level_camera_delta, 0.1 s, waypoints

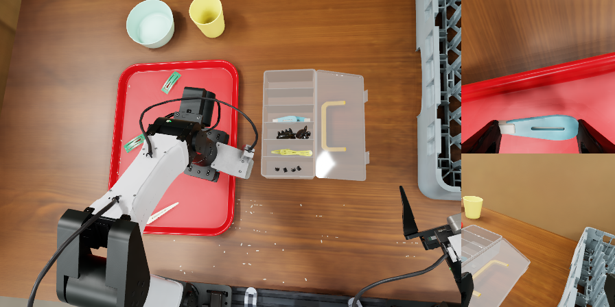R 201 663 77, -29 2 96, 93 -22 29, 94. L -188 835 160, 7 100 3, -27 5 -96, 55. Camera 869, -18 96 20, 98 18 0

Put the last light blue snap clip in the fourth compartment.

R500500500500500500500 L500460500506488498497
